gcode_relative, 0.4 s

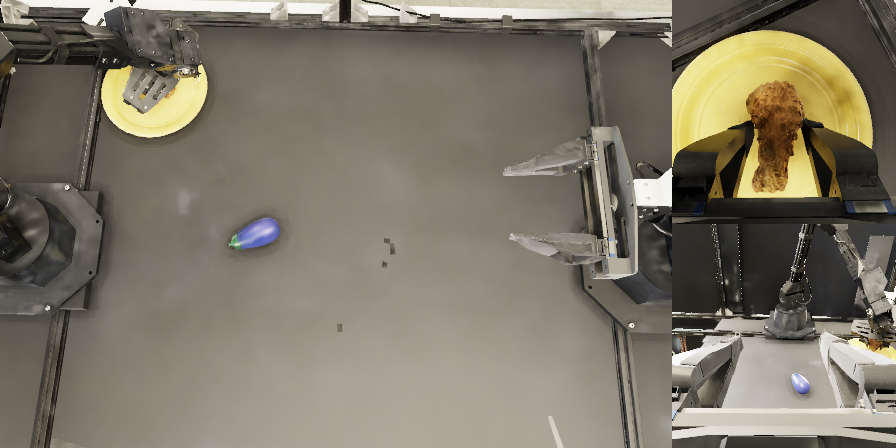R -7 -182 323, -3 100 7, 100 3 3, 63. L 290 320 35, 28 50 -82, 89 -45 3, 37. Camera -186 -6 856, 27 1 -96, 3 -100 -1

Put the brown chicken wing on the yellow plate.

T2 G91 G1 X1.0 Y0.9 Z-4.8 A-0.2 B0.1 C0.1 S29.8
